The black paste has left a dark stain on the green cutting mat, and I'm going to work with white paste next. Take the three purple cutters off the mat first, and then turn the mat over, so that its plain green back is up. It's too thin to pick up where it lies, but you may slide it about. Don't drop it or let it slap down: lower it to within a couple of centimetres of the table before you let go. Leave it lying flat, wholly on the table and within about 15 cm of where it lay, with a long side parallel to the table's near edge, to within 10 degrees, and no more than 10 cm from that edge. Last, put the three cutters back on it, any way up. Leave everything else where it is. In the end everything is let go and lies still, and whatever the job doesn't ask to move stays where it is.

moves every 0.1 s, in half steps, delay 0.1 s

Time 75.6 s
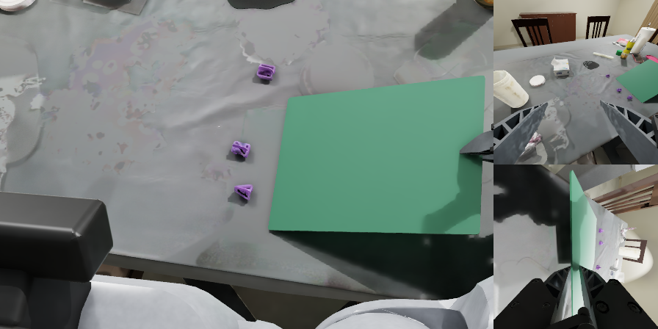C568 R538693321424564513437423511010e566587273 L365644325540560569587499450082e355601205

R513534494
R515536494
R515538492
R515538492
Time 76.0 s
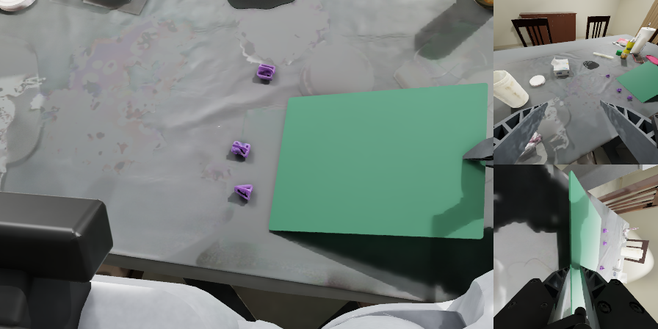C568 R540698320424564513437423510012e566591275 L365644325540560569587499450082e355601205

R515538492
R513530492
R511532492
R511534494
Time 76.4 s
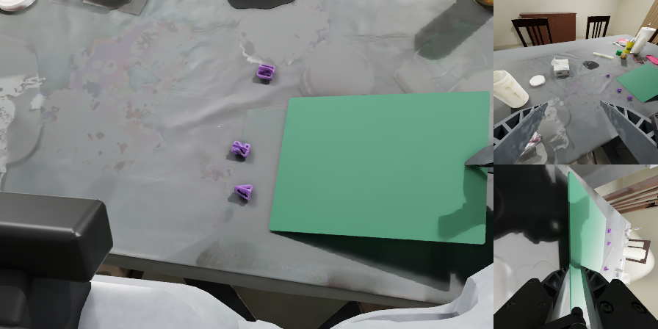C568 R541703320424564513437423510014e565595277 L365644325540560569587499450082e355601205

R511538494
R511538494
R511540492
R513540492
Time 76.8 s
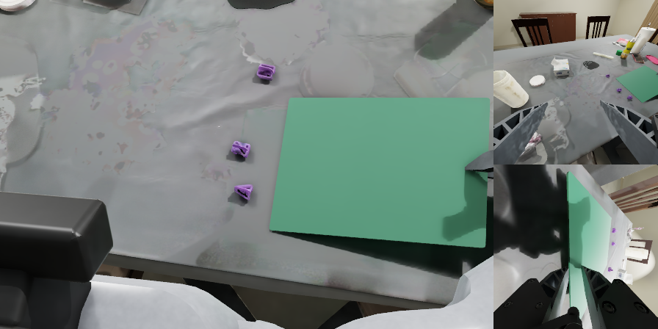C568 R542708320424564513437423511016e564600280 L365644325540560569587499450082e355601205

R511532492
R509522493
R509518493
R515506492499500494517
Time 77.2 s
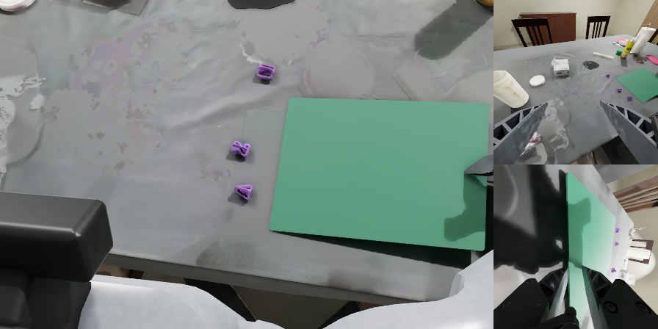C568 R543712320424564513437423511018e563604281 L365644325540560569587499450082e355601205

R519494491499500494517
R519482493500500498532
R514478498500500500521
R518454497500500500519
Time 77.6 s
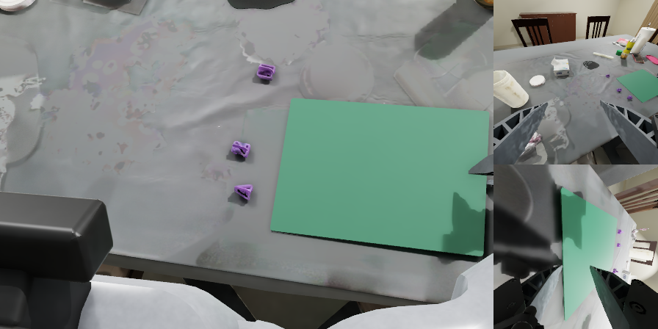C568 R546710319426566512435425511047e564602280 L365644325540560569587499450082e355601205

R520426497500500500510
R513446506502502502505
R503478508
hold
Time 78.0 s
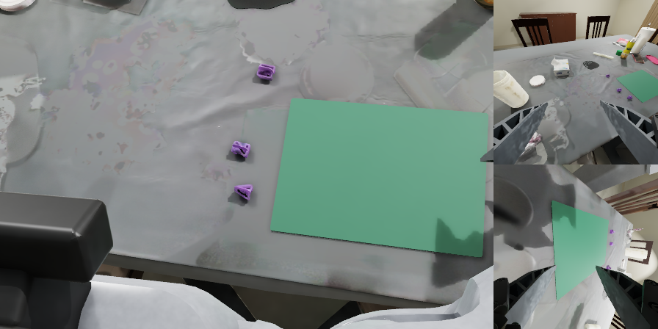C568 R549701318425566512435424511062e566595276 L365644325540560569587499450082e355601205

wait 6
R499500506502500498500e500498500
R498502525508502497500e499498504
R492502552515502496500e494500511
R488504577521504491500e491502518
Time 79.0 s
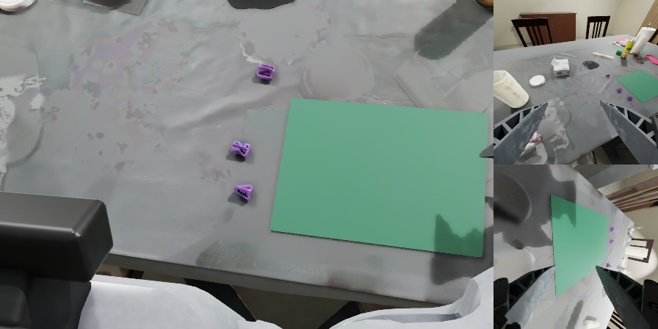C568 R549701321427566516434425509062e565595277 L365644325540560569587499450082e355601205

R484500602524506488500e487502522
R477494621529508489500e484504529
R474490642535514488500e479506534
R472484654534518486500e475506536
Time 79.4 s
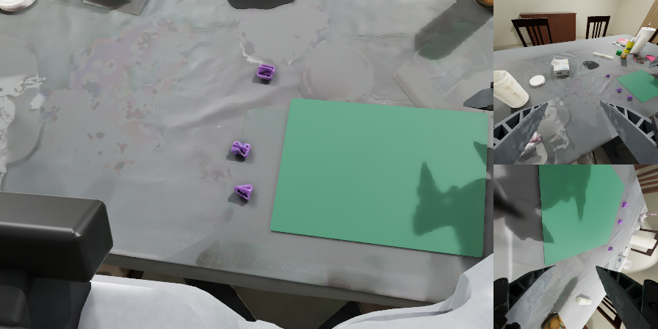C568 R546701344434567534428430500062e563595281 L365644325540560569587499450082e355601205

R467474665535524488500e474508539
R465464674535530490500e470510539
R464460666531536493500e466510542
R463454660528544498500e464512542
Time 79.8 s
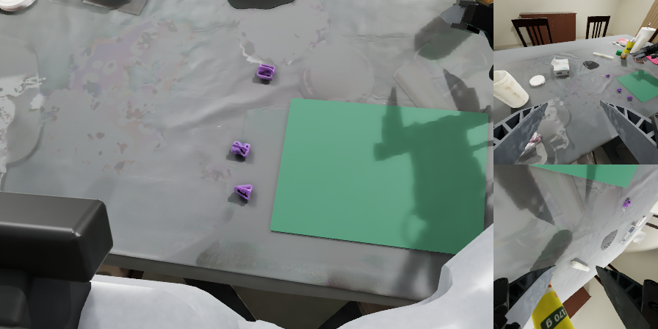C568 R542695379451560563422437500062e557597288 L365644325540560569587499450082e355601205

R464456645523548502500e462514540
R465462625515552508500e458516541
R465476601506556513500e456518539
R459490573497558521500e455518537
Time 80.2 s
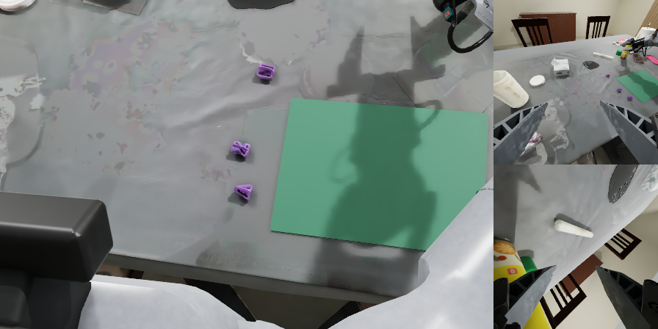C568 R538686407481550585428434522062e550600296 L365644325540560569587499450082e355601205

R453510546486560527500e453520536
R440532516476558530500e452522532
R423548490471554533500e452522530
R405560462464550538500e452522528
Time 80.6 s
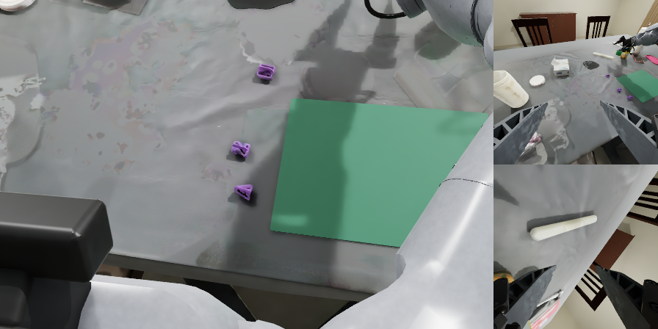C568 R531689414509560580460429558062e541603303 L365644325540560569587499450082e355601205

R387564441458544539500e453520524
R372560423454538540500e455520521
R360554411452534540500e456520517
R355540404451528538500e460518514
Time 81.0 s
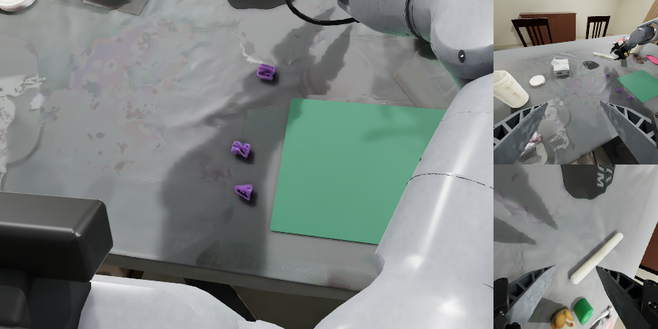C568 R509702400511585551502448585062e532607307 L365644325540560569587499450082e355601205

R357526403453522536500e463516512
R366514408457518533500e467514509
R382504420462514528500e471514509
R404496432469510523500e477510506
